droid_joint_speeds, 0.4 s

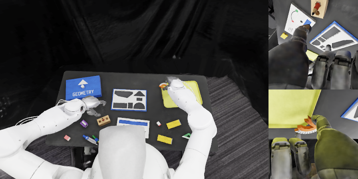R joints 87 -31 -33 49 -60 0 -14, 628 -276 53, 6 14 -99, -91 41 0, 47, tips -49 -69 201, -48 -127 200, -22 -77 99, -3 -78 93, 16 -85 82. L joints 130 -58 -64 110 -81 -3 2, 409 191 154, -6 -20 -98, 96 -29 0, 59, tips -55 59 200, -56 128 199, -28 75 100, -8 77 94, 9 86 86. Camera 78 -28 1154, 43 -1 -90, -1 -100 0

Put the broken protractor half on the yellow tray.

[-0.05, -0.15, 0.03, -0.16, 0.22, 0.03, -0.20, 0.63, 0.000, 0.000, 0.000, 0.000, 0.000, 0.000, 0.000, 0.000, 0.000, 0.000, 0.000, 0.000, 0.000, 0.000, 0.000, 0.00, 0.00, 0.00, 0.00, 0.00, 0.00, 0.00, 0.36, 0.000, 0.000, 0.000, 0.000, 0.000, 0.000, 0.000, 0.000, 0.000, 0.000, 0.000, 0.000, 0.000, 0.000, 0.000]
